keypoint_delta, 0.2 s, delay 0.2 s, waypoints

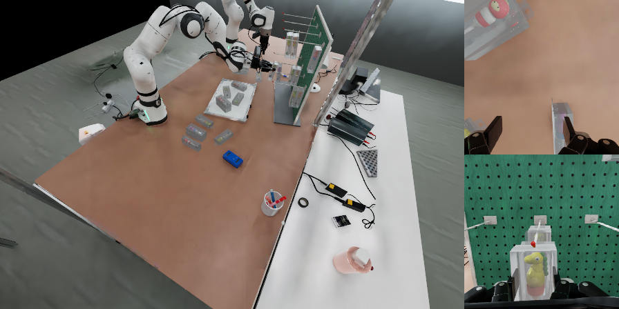R 337 664 1285, 98 14 -14, -14 -3 -99, 45. L 306 772 1706, 0 100 1, 57 -1 82, 76. Camera 876, 4 80 60, 100 -6 0

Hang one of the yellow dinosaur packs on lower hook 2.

R548522495497469456507472536 L500500500504500503497500497
